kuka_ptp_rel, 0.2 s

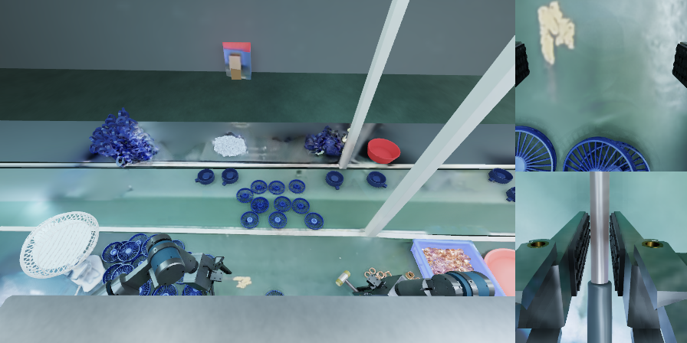R joints 82 -62 -93 -98 35 75 -35, 254 -356 59, 19 16 -97, 64 -77 0, 14. L joints -82 -84 140 -111 -12 87 45, 255 113 101, -4 -35 -94, -99 11 0, 92. Torso joints 206. Base. Camera 52 1 947, 66 1 -75, 0 -100 -1

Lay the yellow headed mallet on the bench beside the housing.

R: PTP_REL {A1 2.05, A2 -3.78, A3 -2.97, A4 -0.50, A5 -4.62, A6 1.39, A7 2.94}
R: GRIP(0.0)
L: GRIP(93.3)
